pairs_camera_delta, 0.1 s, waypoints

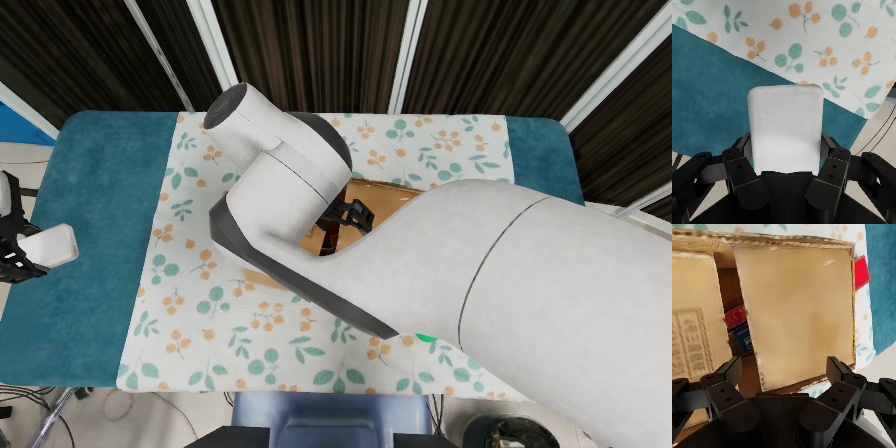R 17 7 665, 44 43 79, 85 10 -52, 85. L -518 48 624, 1 36 93, 40 85 -34, 66. Camera 839, -1 -36 -93

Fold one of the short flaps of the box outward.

R: position x=+0 y=+17 z=-1 rotation rx=-1.5 ry=+0.3 rz=-6.1 | L: rotation rx=-0.2 ry=-0.2 rz=-0.1 grip=-40
